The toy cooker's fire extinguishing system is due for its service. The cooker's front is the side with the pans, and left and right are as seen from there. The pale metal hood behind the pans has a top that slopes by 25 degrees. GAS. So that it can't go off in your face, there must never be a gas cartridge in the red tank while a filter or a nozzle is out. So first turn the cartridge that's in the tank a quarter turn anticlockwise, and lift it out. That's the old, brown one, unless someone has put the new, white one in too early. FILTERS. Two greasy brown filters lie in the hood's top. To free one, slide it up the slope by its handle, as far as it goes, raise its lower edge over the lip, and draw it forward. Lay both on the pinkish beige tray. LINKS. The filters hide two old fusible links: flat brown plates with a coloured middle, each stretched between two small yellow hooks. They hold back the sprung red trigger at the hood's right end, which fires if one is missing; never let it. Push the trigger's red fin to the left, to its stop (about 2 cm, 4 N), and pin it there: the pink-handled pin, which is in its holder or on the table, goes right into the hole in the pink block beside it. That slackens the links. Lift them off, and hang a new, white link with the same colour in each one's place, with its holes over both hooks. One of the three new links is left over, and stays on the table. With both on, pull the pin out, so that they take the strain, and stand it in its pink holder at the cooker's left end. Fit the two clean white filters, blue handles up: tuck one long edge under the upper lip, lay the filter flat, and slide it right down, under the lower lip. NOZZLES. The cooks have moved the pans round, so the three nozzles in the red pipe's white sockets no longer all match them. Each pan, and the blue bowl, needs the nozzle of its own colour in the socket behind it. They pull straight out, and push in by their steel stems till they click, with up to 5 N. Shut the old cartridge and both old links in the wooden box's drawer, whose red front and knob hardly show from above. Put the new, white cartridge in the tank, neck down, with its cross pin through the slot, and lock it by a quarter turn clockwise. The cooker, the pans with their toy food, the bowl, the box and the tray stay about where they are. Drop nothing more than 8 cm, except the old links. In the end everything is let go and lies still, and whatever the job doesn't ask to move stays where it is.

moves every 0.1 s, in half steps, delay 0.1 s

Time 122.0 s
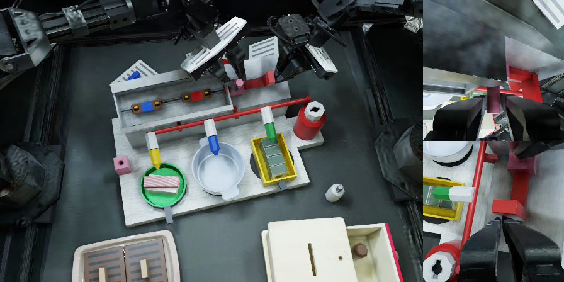C565 R530664361442577474459500591000 L512661357546586479427523435015

R471488468498492506500 L499512502
R473488467498492506500 L500508500
R473488467498492506500 L500506500
R473488467498490506500 L500508500
R473488467498490506500 L500508503
R471488468498492506500 L500508503
R471488468498492506500 L502508501
R473488467498492506500 L502508501
R473488467498492506500 L500510503
R473488467498492506500 L500508503
R473488467498492506500 L502508501
R473488467498492506500 L502508501
R473488467498492506500 L502508501
R473488467498492506500 L502508501
R473490467498492506500 L502508501
R473488467498492506500 L500508503
R473488467498490506500 L502508501
R473488467498492506500 L502508501
R500500500500500500500 L500500500
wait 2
R497498498
R497498498
R497498498
hold
R497498498
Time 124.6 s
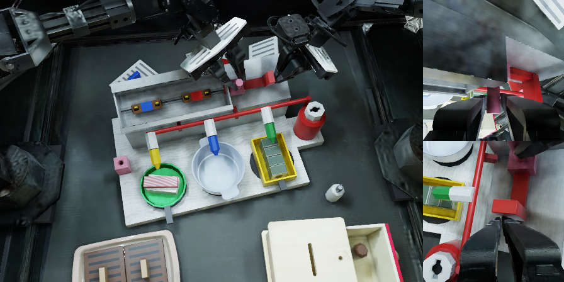C565 R530664361442577474459500591000 L511661357545586478427522435015

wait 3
L500502500501500498518
L499502502501500498518
L500502500501500498514
R497498498
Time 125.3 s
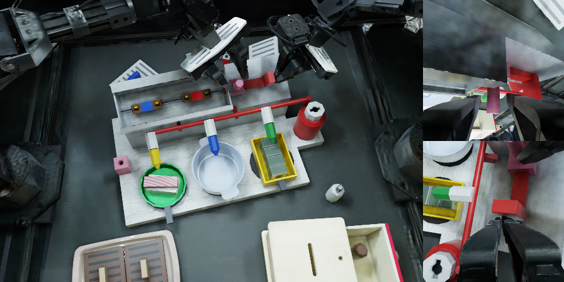C565 R530664361442577474459500591000 L511661357545587479427522435032

hold
hold
hold
hold
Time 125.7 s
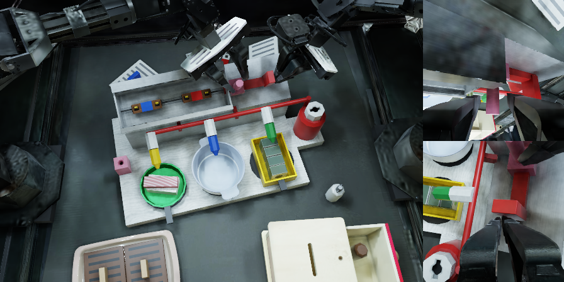C565 R530664361442577474459500591000 L511661357545587479427522435032

hold
L502480491
L502464484
R510500503 L506452479
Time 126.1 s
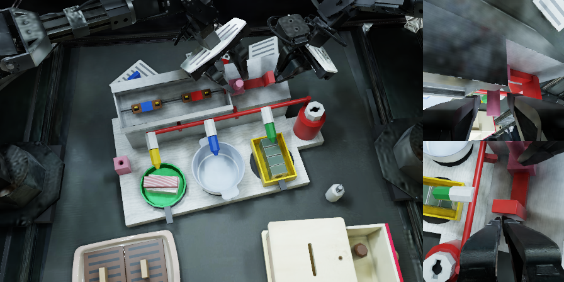C565 R530664361442577474459500591000 L511661357545587479428521434032

R522500504 L509442474
R532500507 L505432481
R542500511 L500420490
R542490514 L489414512
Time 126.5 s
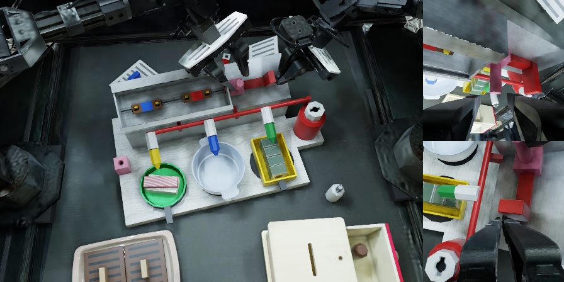C565 R533663360442576472457500590000 L511650354545587478427521435032

R537480511501506498500 L479416527
R534478505 L475424533
R532476504 L467438550
R532476504500506497500 L462448557
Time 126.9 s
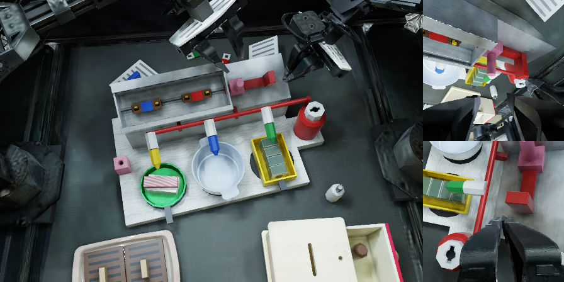C565 R536659359441576472456499590000 L507641359544587478427521435032

R531478506500506497500 L463454555
R516470499505508494500 L461476558
R502462497512512491500 L458494561
R493456492516512492500 L461504558
